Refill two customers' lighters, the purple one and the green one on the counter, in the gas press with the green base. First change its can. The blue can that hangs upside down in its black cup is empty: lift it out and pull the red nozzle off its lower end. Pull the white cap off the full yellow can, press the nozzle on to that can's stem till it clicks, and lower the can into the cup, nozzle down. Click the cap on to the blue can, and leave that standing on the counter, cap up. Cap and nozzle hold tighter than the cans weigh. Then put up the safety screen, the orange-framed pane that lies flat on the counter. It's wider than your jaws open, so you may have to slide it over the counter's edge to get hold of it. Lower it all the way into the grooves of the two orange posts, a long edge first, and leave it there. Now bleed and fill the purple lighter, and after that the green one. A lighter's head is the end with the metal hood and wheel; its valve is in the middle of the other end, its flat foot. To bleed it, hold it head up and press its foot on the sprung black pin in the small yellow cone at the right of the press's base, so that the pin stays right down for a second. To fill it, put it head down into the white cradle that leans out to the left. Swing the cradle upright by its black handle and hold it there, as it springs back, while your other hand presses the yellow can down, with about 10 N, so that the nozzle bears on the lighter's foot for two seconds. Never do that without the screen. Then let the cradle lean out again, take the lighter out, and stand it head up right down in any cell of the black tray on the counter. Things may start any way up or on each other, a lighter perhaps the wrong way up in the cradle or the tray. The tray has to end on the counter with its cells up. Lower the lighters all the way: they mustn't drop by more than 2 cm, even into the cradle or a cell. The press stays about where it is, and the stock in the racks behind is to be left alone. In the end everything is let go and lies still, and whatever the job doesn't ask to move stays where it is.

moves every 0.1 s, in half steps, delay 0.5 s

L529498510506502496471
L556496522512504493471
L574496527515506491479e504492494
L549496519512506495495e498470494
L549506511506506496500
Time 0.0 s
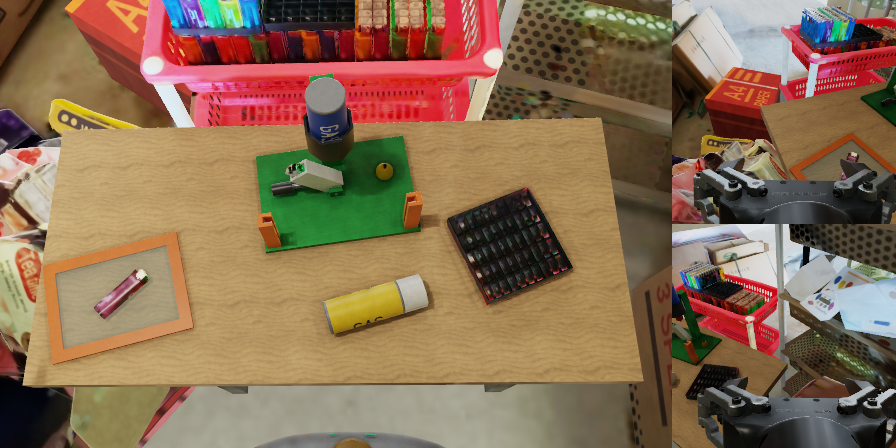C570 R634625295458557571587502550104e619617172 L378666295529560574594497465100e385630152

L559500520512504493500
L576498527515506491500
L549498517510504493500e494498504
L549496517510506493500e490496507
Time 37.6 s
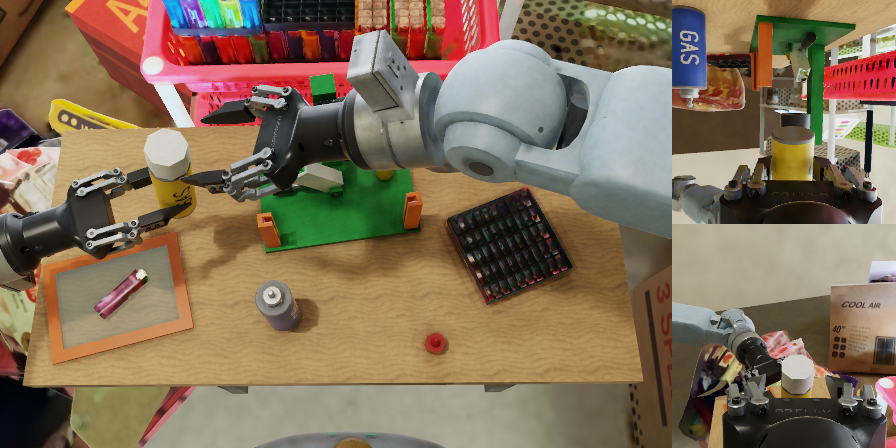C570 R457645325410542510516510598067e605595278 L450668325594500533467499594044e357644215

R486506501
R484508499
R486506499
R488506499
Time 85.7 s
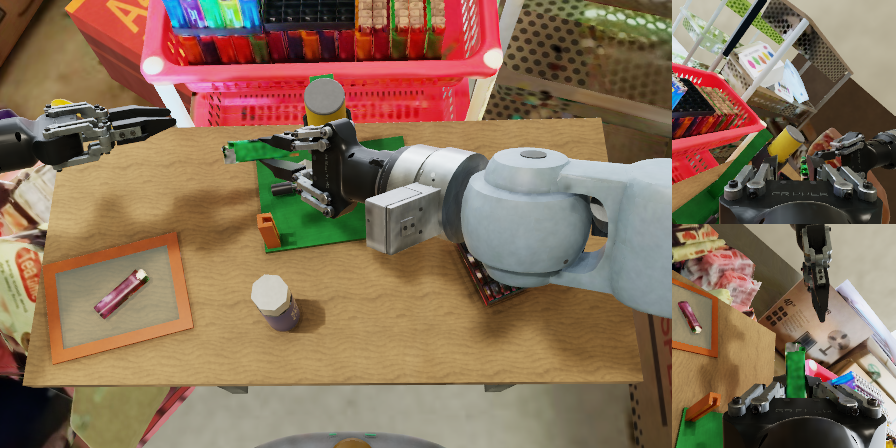C570 R478656327427551545503436577021e613587266 L452642334592524530538438432033e352616226

R532524474488506499490 L492502501
R535518480490506499490 L490502501
R550526475488508499490 L490502499
R560532472486512497490 L490500501
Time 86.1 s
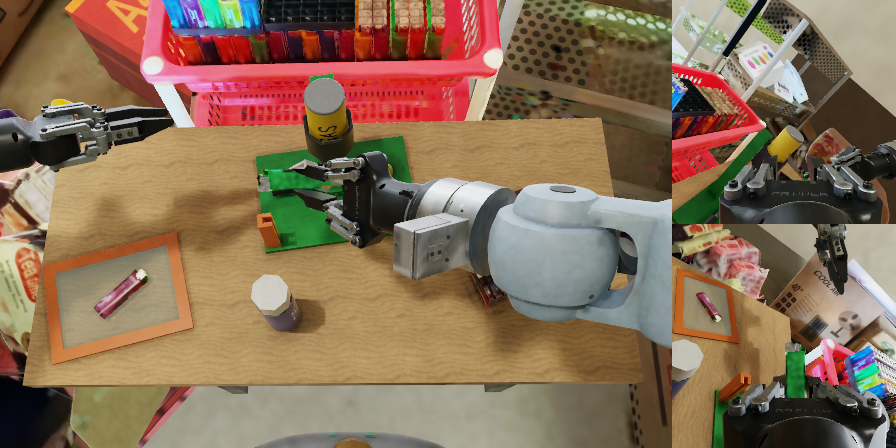C570 R485661323430555545507442581021e618591260 L451641334592524530538438432033e352616225

R535520480490508499490 L492502501
R533518478492506499490 L492502501
R548528473488508499490 L490502501
R558532470484512499490 L490502501
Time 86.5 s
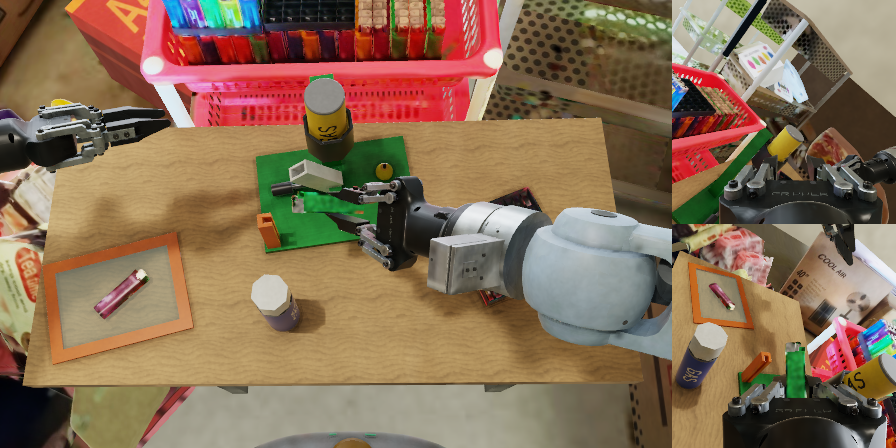C570 R496668317434561544512451586021e624595249 L450641334592524530538438432033e352616225

R537520482490508499490 L490502501
R535518482492506499490 L490502501
R548526475488508499490 L490502501
R558530472486512499490 L490500501
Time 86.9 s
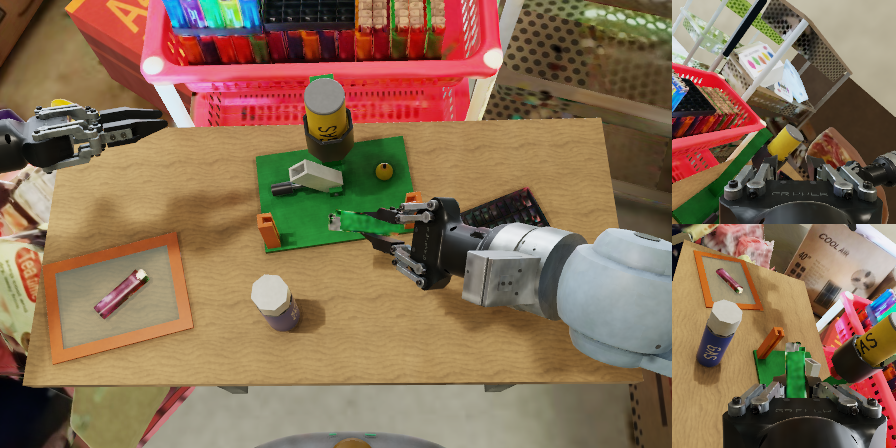C570 R506673312437565543517458589021e628600238 L450641334592524530538438432033e352616224

R535518482492508499490 L492502501
R535518482490508499490 L492502501
R548526475488508499490 L490502501
R559530476486512499490 L490500501
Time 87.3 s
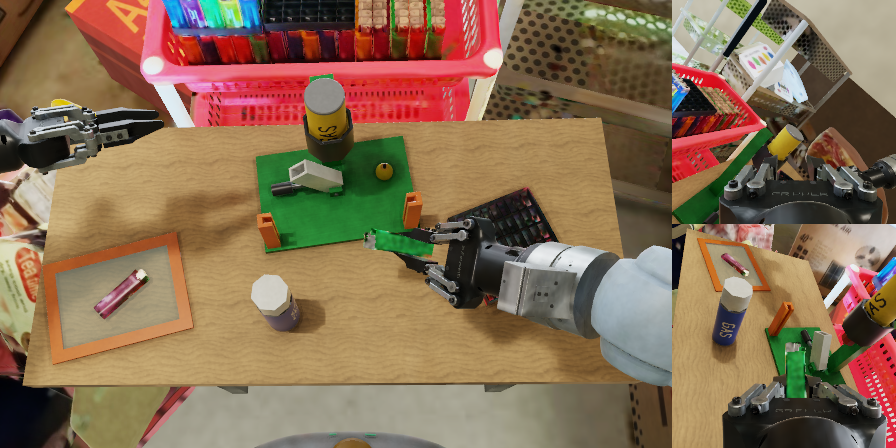C570 R514678309440569541521464591021e631606227 L449641333592524530538438432033e352615224

R537520486490508499490 L490502501
R537520486492508499490 L492502501
R553526479488510499490 L490502501
R562532474484514499490 L490500501
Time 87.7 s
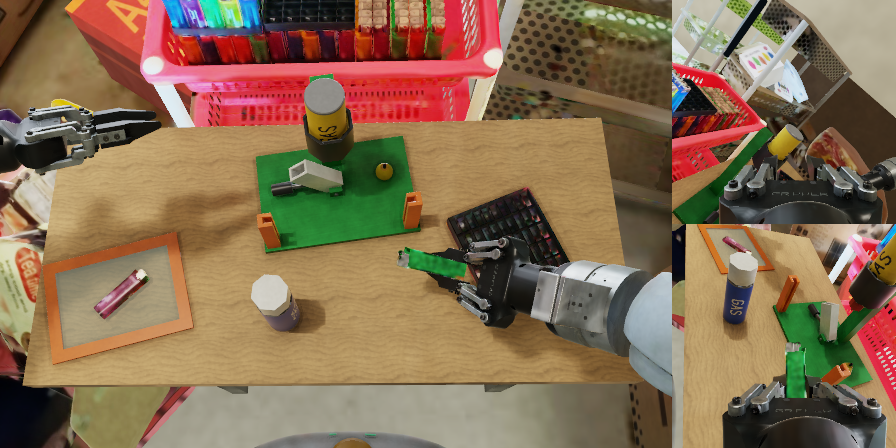C570 R523682304443572539526471592021e631613215 L449641333592524530538438432033e352615224

R541520487492508499490 L490502501
R539520485492508499490e492496468 L492502501
R551526479488510499490e490494463 L490502501
R562534474484512497490 L490500501
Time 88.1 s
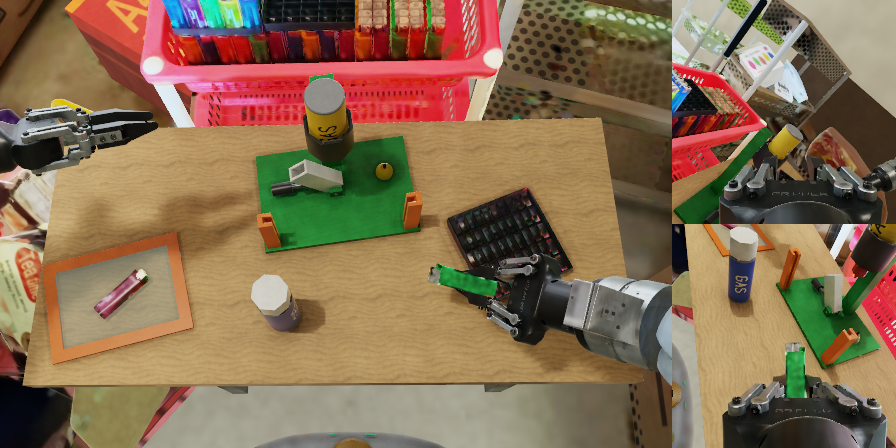C570 R534689299447577535533480592021e630620202 L448641333592524530538438432033e352615223

R541522485490508499490 L490502501
R541520485492508499490 L492502501
R553528477488510497490 L490502501
R561532476486512497490e492484472 L490500501
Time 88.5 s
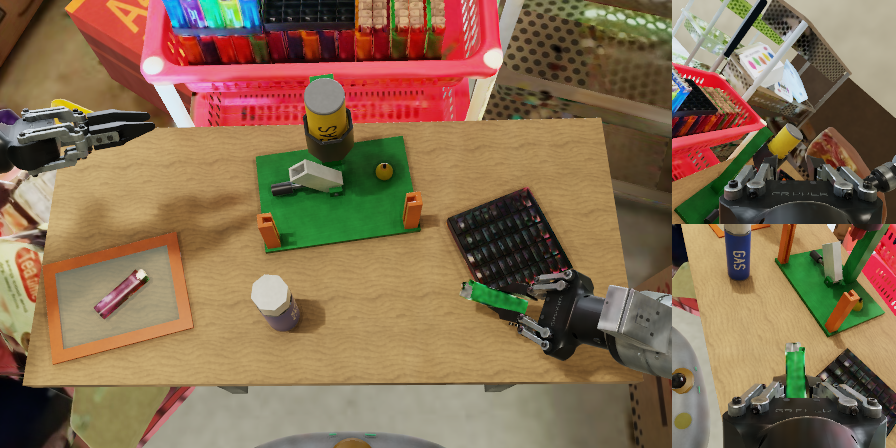C570 R544694294450580532539487591021e628622193 L447640333592524530538438432033e352615223

R541520485490508499490e497480486 L490502503
R533522488492506499490 L494502502
R529528486492506499490 L494502502
R529530486494506498490 L494502500
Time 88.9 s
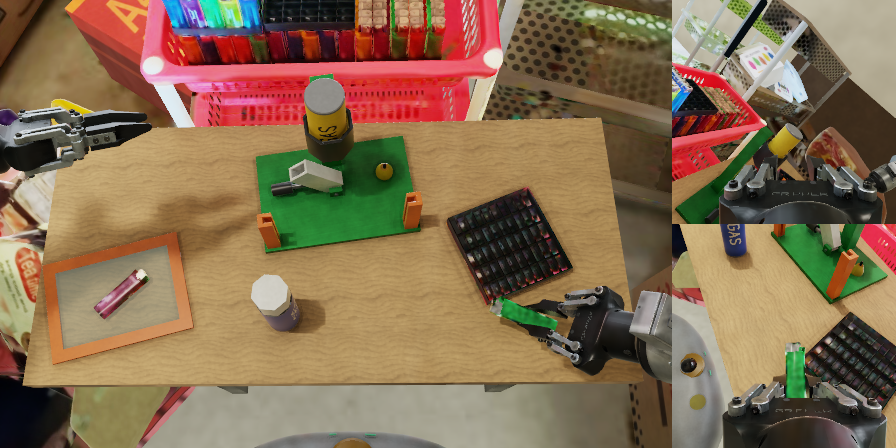C570 R552698291452583529544493590021e626622187 L446640332592524530538438432033e352615222

R521524489494504500490 L496502500
R515516491496504500490e502482504 L496502500
R508516495e505478510 L496502502
R504516498 L496502502
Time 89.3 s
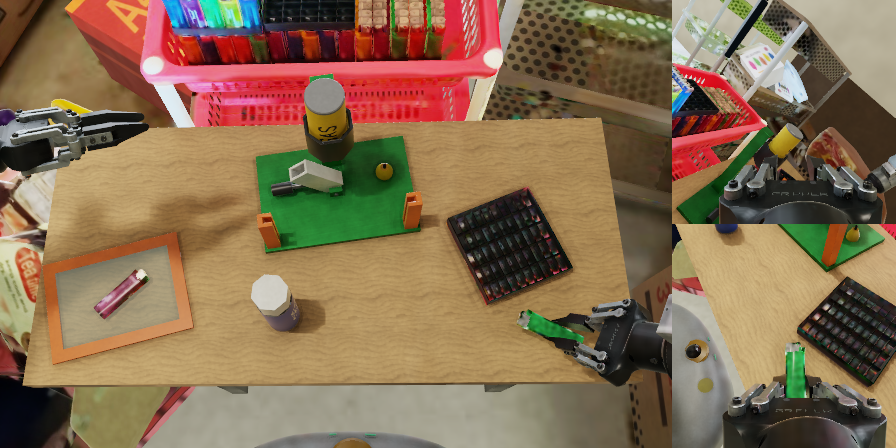C570 R561704288455585526549499587021e625620184 L446640332592524530538438432033e352615222

R502516498 L496502500
R500514498 L496502500
R500514498 L496502502
R500512498 L496502502
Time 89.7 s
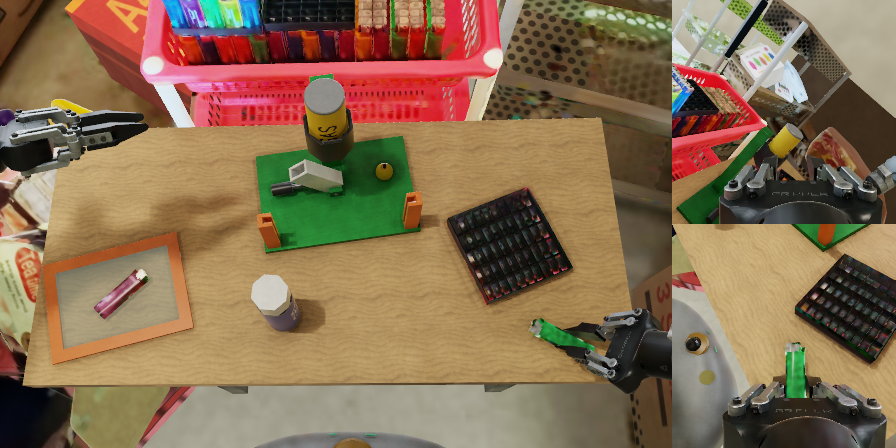C570 R563707286456586526551500586021e625618184 L446640332592524530538438432033e352615222

R500512498 L496502500
R500510498e507486514 L496502500
R500506498e505486512 L496502502
L496502502
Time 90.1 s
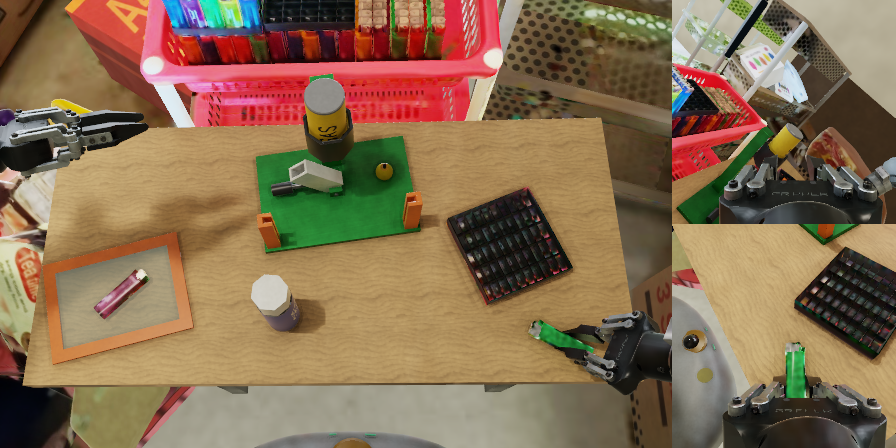C570 R563710286456586526551500586021e626616185 L446640332592524530538438432033e352615222

L496502500
L496502500
L496502502
L496502502
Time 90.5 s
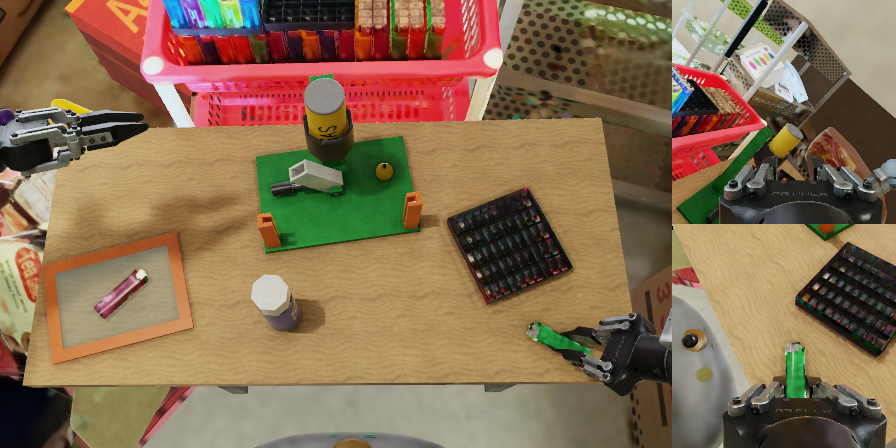C570 R563711286456586525551501586021e626615186 L446640332592524530538438432033e352615222

L496502500
L496502500
L496502502
L496502502
L496502500
L496502500
L496502502
R500500500498500500524 L481526487503498510511
R500500500498500500524 L468548474505496518511
R500500500500500500520 L462560464503496520507
R498500498500500500506 L480540475501498512500
R500496496 L480538477501498512500
R502492494 L470552470505498518500
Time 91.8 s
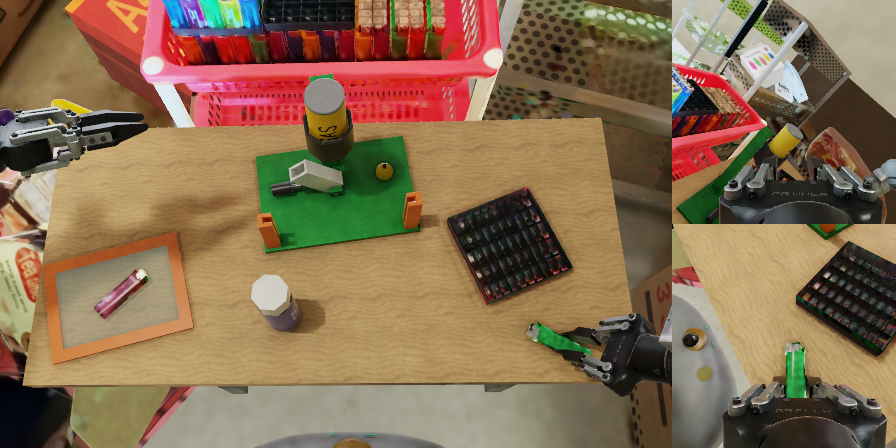C570 R563711286456586525551501586023e626615187 L445641332592526531540440431036e352614220

R502490494e498490494 L462564464505498520500
R500494496e500488500 L478540475501498510500
R498494496 L480540475501498510500
R498492496 L470552470503498518500
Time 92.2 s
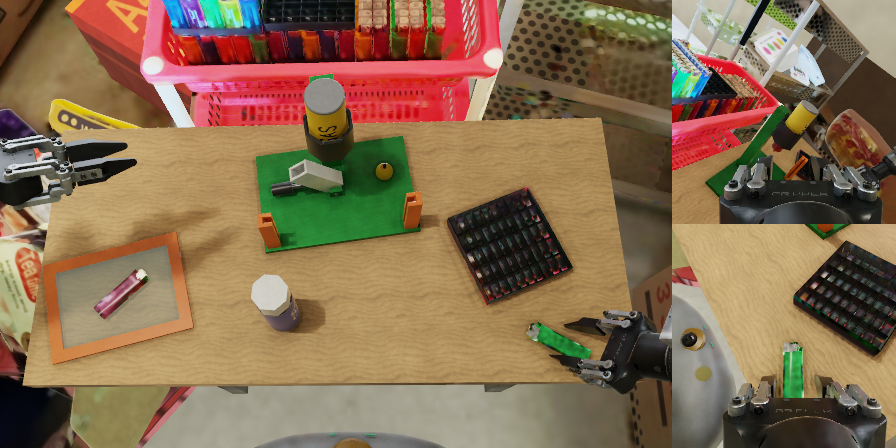C570 R564711286456586525551501586043e626614187 L438651326587536534549449429043e352610212

R500490494 L462564464503496522500
R500494494 L478538477501498512500e507470482
R500492496 L478540475501498510500e507466484
R502490494 L470552470505498516500
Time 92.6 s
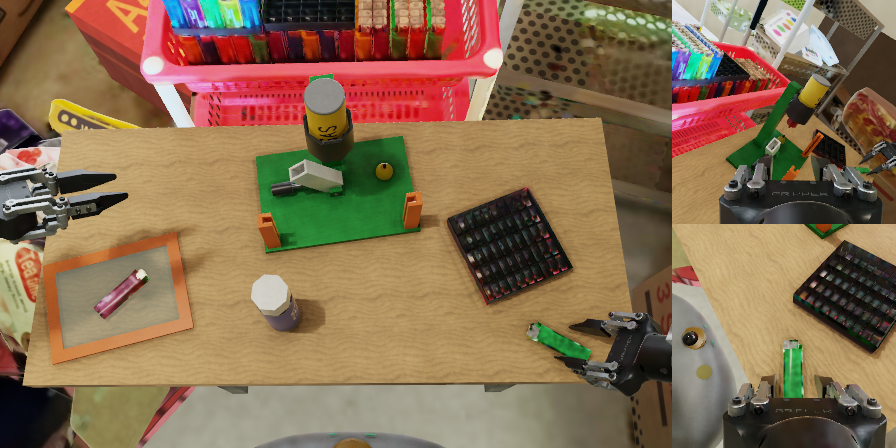C570 R565710286456586526551500586043e626613186 L433660321582543536554457428043e353607206

R502490496 L461564462503496522500
R500494496e500486500 L478540475501498512500
R500494494e500484500 L480538475501498510500
R500492494 L468552470503496518500
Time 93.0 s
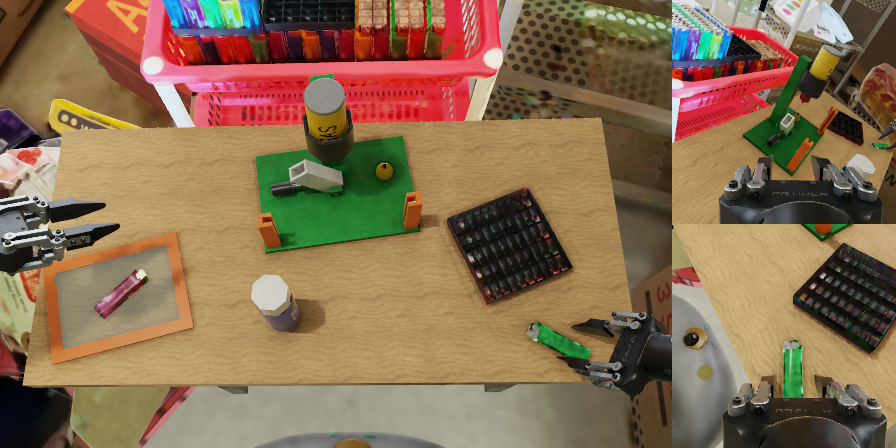C570 R565708285456586525551501586043e625613185 L428668316577551539559466427043e354602201

R500490494 L461562460503496520500
R500492496 L480538473501498510500
R500492496 L478540473501498512500
R500492494 L468550470505498518500
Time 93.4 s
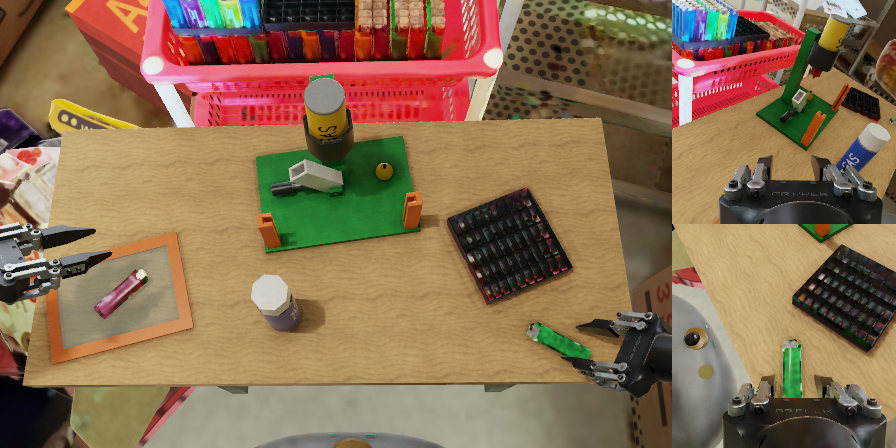C570 R566707285456586526551500586043e625612184 L424676312572556541563474427043e356598197

R502492494 L465558462503496518500e512464493
R500494496 L478540473501496512500e508472499
R500494496 L482534475501498510500
R500494496 L481530479503498510500
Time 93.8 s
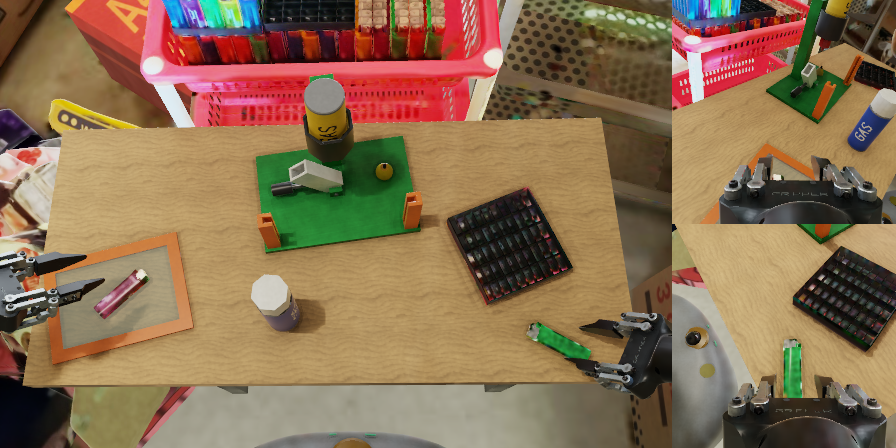C570 R567705285456586525551501586043e624611183 L417686306563563545566486427043e358593194

R500494496e500490500 L480532477501498508500
R498496496e500490500 L485524483501498508500
R498496496 L487522485498498506500
R498496496 L489518487498498504500
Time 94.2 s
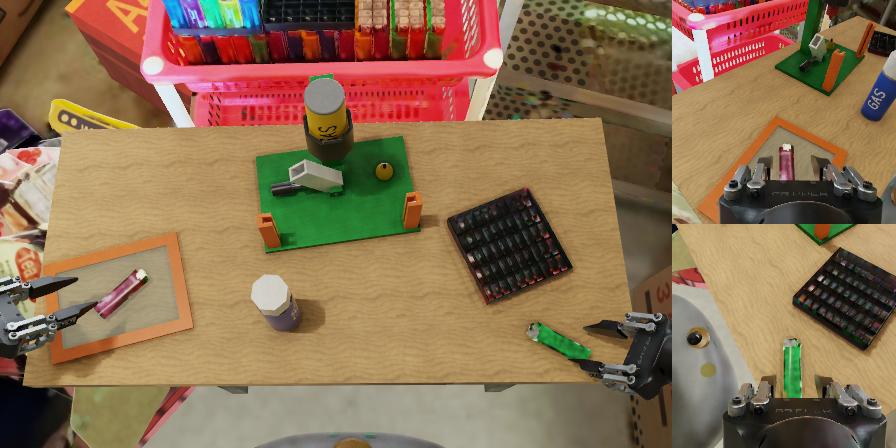C570 R567704284456586525551501586043e624611182 L413693302557567548568493427043e359590193

R498498496 L489516489500498504500
R496498496 L489512491500500504500
R496498496 L491512491500500504500
R498498496 L490512493
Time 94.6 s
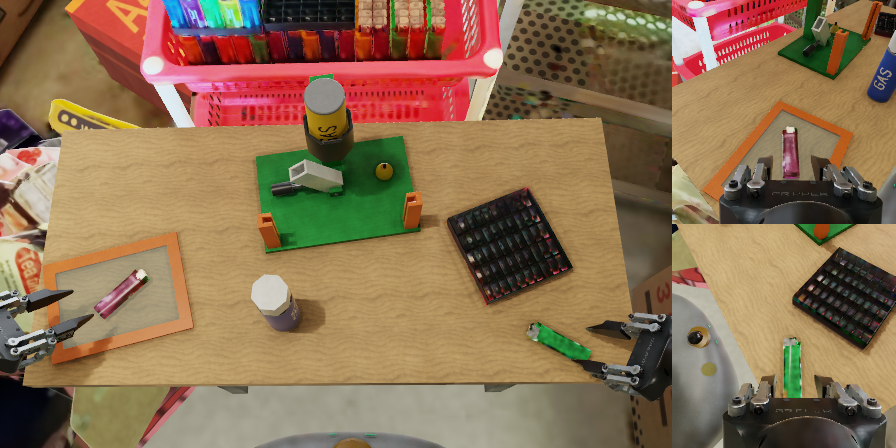C570 R568704284456586525551500586043e624610181 L411697299554569549569497428043e359588192

R498498496 L489514491498498504500
R498498496 L490512493
R498498496 L493508492
R498498498 L494506494
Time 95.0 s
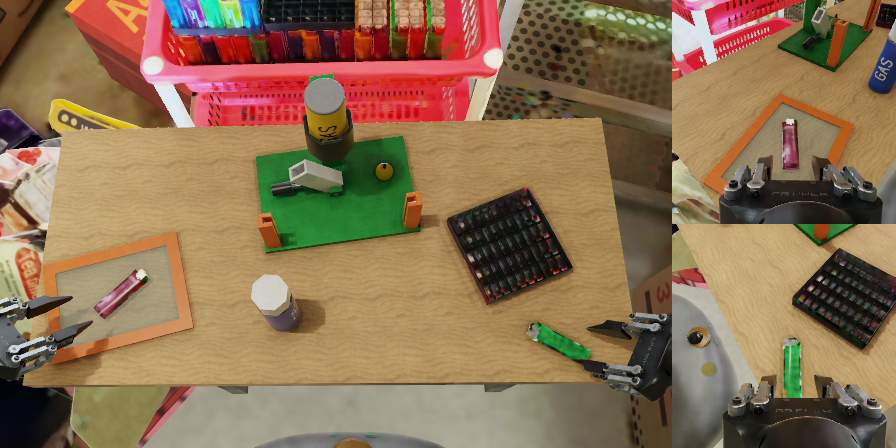C570 R568703284456586526551501586043e624610181 L409699298552570549569500427043e360588192

R496498498 L494504496
R496500496 L494504496
R496500496 L496504496
R496500496 L496504496
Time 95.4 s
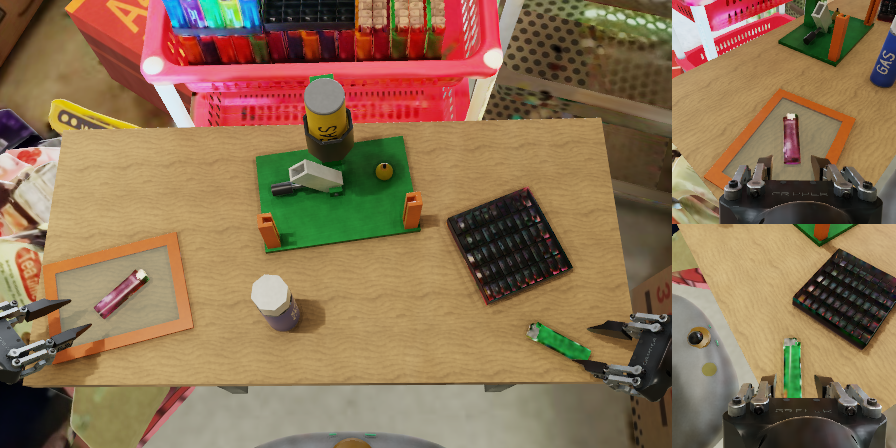C570 R568703284456586526551501586043e624610181 L409700297551570549569501428043e360588192

R498500498 L496502496
R498500498 L496502496
L496504496
L498504498
L498504498
L498502498
L498502498
L498502498
L498504498
L498504498
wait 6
L509514509
L517524517
L523526517
L517522513
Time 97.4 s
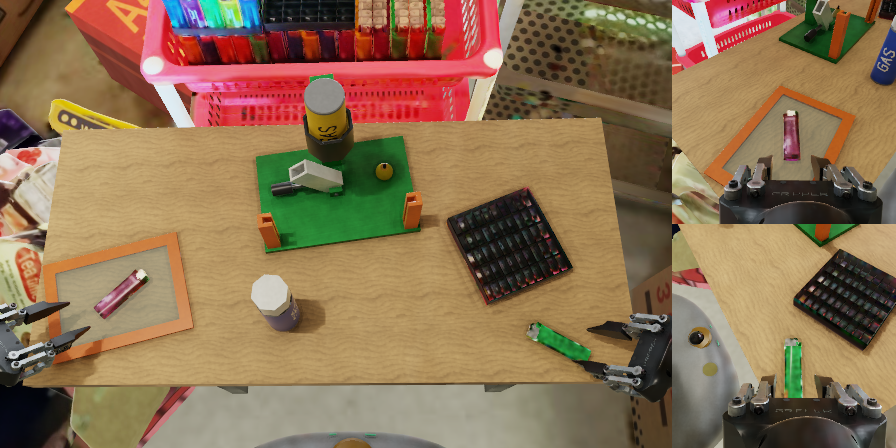C570 R568703284456586525551501586043e624610181 L408701297551571549569501428043e359588193

L509512507
L507510508
L507510508
L509510507
L504510506
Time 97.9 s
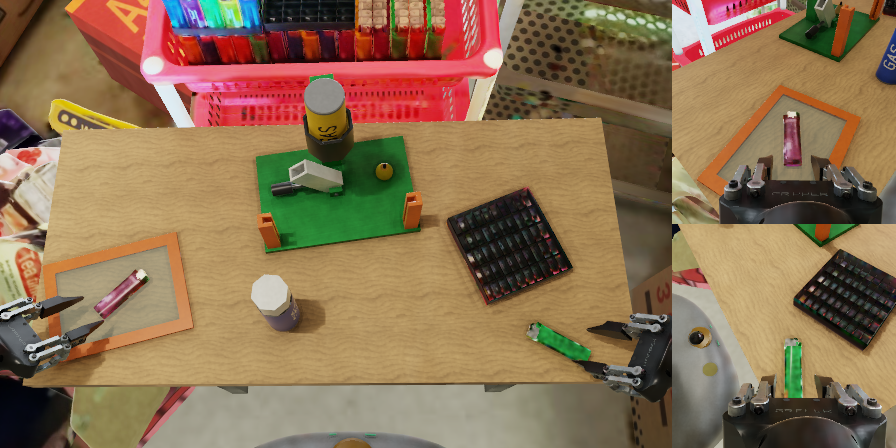C570 R568703284456586525551501586043e624610181 L412706300550571549569501428043e357591196

L504508506
L504508506
L506508506
L504508504
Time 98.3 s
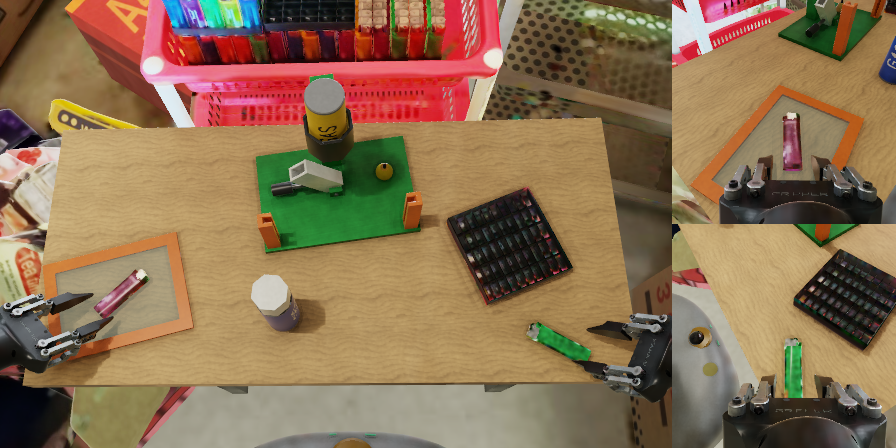C570 R568703284456586525551501586043e624610181 L413708301551571549569501428043e356594199

L502504502
hold
hold
hold
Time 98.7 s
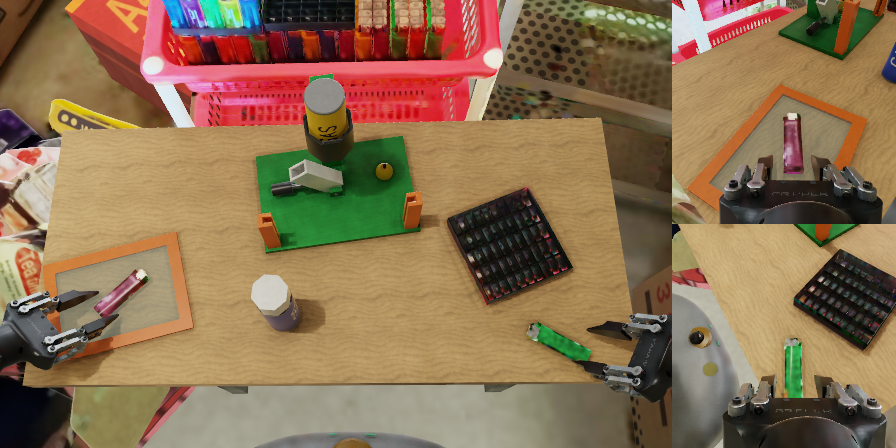C570 R568703284456586525551501586043e624610181 L414709302550571549569501428043e356595200

L500500500500500500460
L500500500500500500460
L500500500500500500468
L500500500500500500480
L500500500500500500480
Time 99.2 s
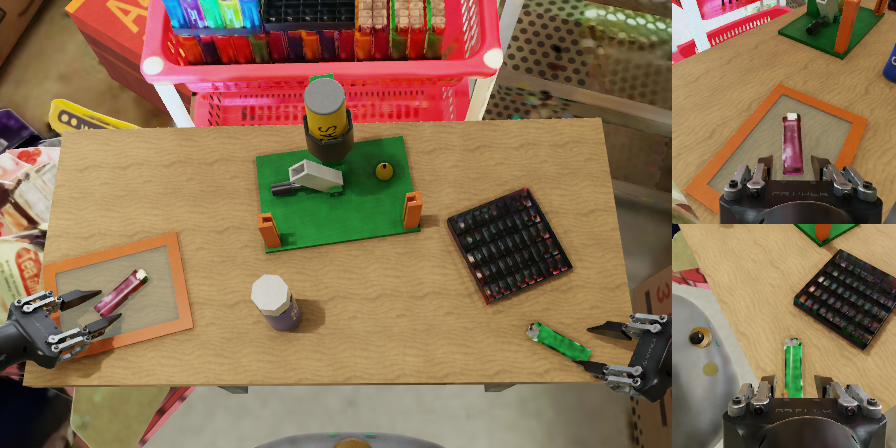C570 R568703284456586525551501586043e624610181 L415710302551571549569501428038e355596201

L500500500500500500480
hold
hold
hold
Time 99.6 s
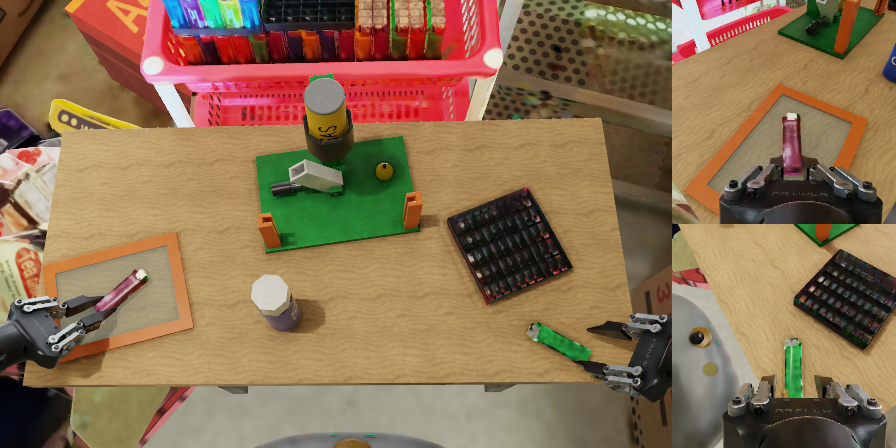C570 R567702284456586525549500587042e624610182 L414709302550571549569500428021e356594199

hold
R475476510508486495491 L500472500
R451454519515472491491 L500446500
R438440528519466491493 L514422507502502494490
R440440528517466489500 L531416510501504488490
R442440528517466489500 L553424517503508478490
R442440530519466489500 L571432519502512470490e491510521
R442442530519466489500 L580440521500514466490e486518535
R442442528519466489500 L577444519498514466490
R442442528519466489500 L577444517498512466490
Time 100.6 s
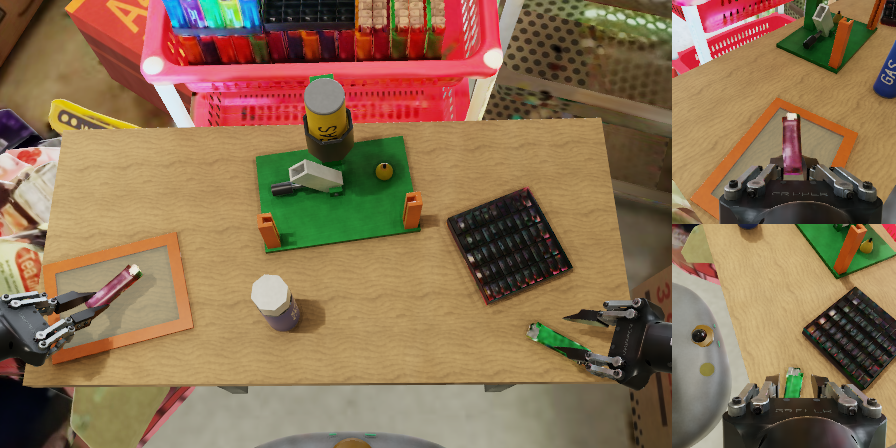C570 R555691289456587525527487595035e627611189 L418696303556568547568495427021e357593197

R442440528519466491500 L575442519500512468490
R442440530519468491500 L576440521500514466490
R444440530519468489500 L578438521500514466490
R444440530519466489500 L576440521500512466490
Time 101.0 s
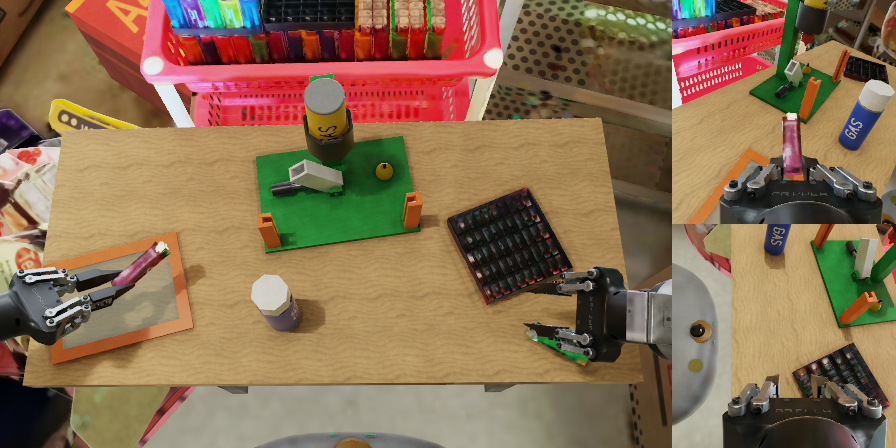C570 R543680294457587525501473596034e630612204 L435684306575553540558478421021e355597202

R444440532519468491500 L577438519500512466490
R444440532519468491500 L575440519500512466490
R444440532519468489500 L575438519500514466490
R444440534519468489500 L575438517498514466490
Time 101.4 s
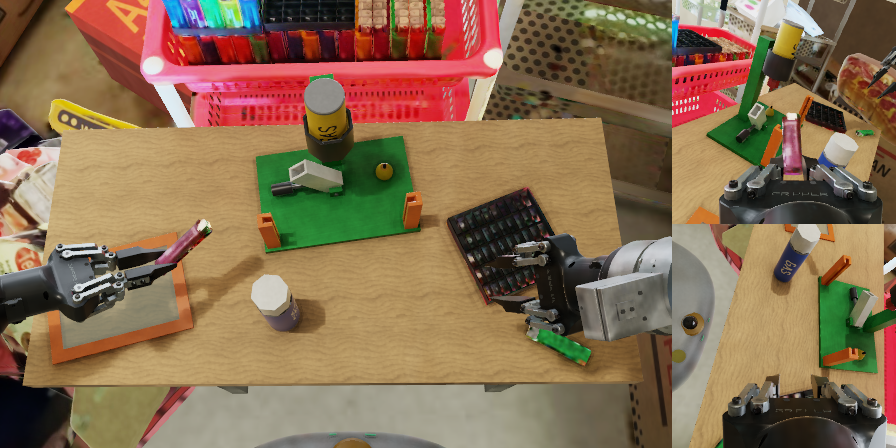C570 R532670299458587525479463590034e631611219 L448674309587536533545466418021e353605210

R442438532519468491500 L575438519500512464490
R444438532517468491500 L575440517500512464490
R444438532517468491500 L575440517498514466490e524588561
R446442534518470493500 L545464511499508480490e518562531
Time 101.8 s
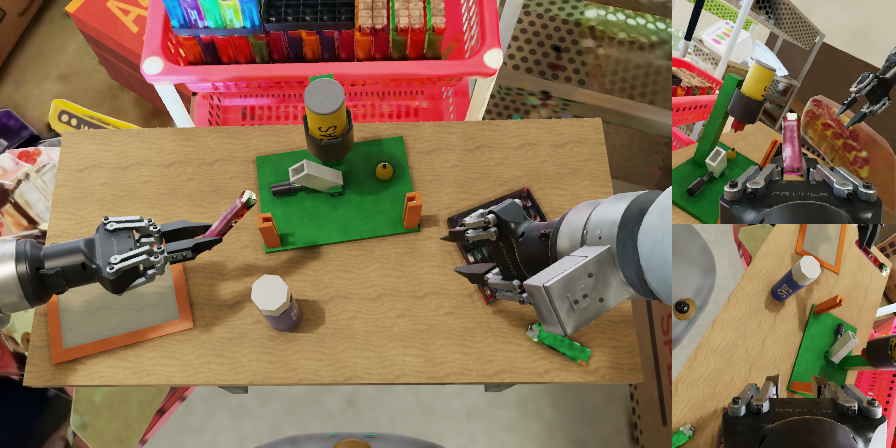C570 R518657305458587526451454575034e628606241 L466661312597511523526454415021e353617223

R450446529518472493500 L510486505501500492490
R465460522512482495500 L496498502
R463458522512482495500 L496496502
R456454525513476491500 L498496500
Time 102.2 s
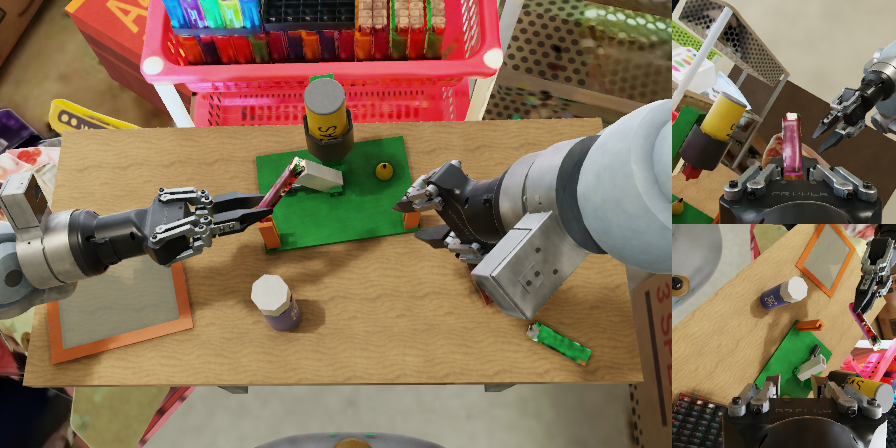C570 R505645310458587527432451554034e621599257 L482650315598489514507449414021e355628233

R461460521512480493500e468454524 L498496500
R469492522508490497500e477466514 L498496500
R473516524504494500500 L498496500
R473524516502494498500 L498496500
